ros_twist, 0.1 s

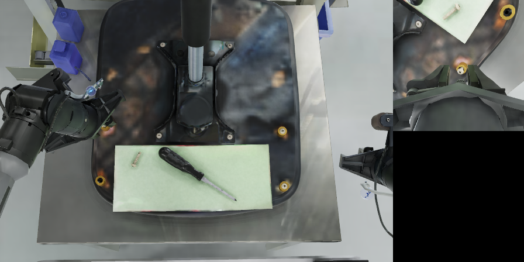R 225 -322 127, 48 -6 -88, 12 99 1, 23. L 291 178 119, 18 -19 -96, -50 82 -26, 23. Camera 27 3 919, 30 0 -95, -2 -100 0

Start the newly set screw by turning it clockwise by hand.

right_twist: {linear: {x: 0.000, y: 0.000, z: 0.000}, angular: {x: 0.00, y: 0.00, z: 0.00}}
right_gripper: {position: 0.024}
left_twist: {linear: {x: 0.005, y: -0.002, z: -0.009}, angular: {x: 0.46, y: -0.10, z: -0.49}}
left_gripper: {position: 0.024}
